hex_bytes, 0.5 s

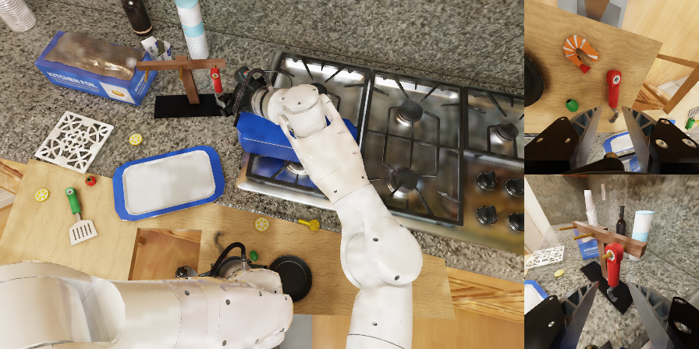R -98 702 544, -65 48 59, 68 3 73, 49. L -84 795 111, -29 90 34, -95 -24 -17, 33. Camera 849, 0 92 40, 100 0 0

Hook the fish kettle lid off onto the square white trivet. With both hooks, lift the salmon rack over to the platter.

8427F98A18008008007127F780B8AB80681C803A12
